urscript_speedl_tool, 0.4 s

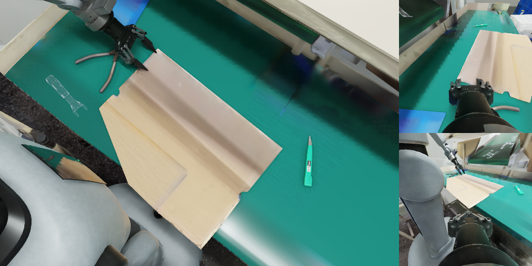R 4 943 -37, -17 54 82, 98 1 20, 0. L -148 950 537, 60 77 -23, -37 0 -93, 64. Camera 961, 0 95 31, 100 0 0

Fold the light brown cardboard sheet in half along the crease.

speedl(in_tool([0.003, 0.005, 0.111, 0.00, 0.00, 0.00]), a=5) # right
rq_move(255) # right
speedl(in_tool([-0.003, -0.001, 0.004, 0.00, 0.00, 0.00]), a=5) # left
rq_move(101) # left
